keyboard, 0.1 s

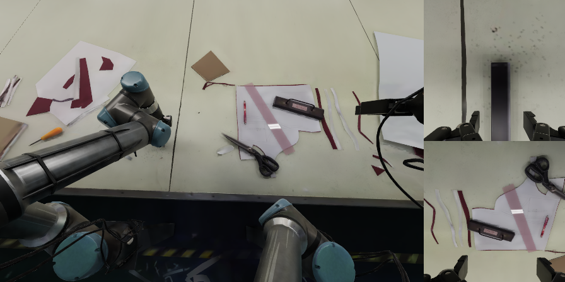R 405 362 240, 4 87 48, -100 2 4, 88. L -246 727 387, 0 100 0, -100 0 4, 60. Camera 782, 0 92 40, 100 0 0

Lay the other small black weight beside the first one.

L> d1
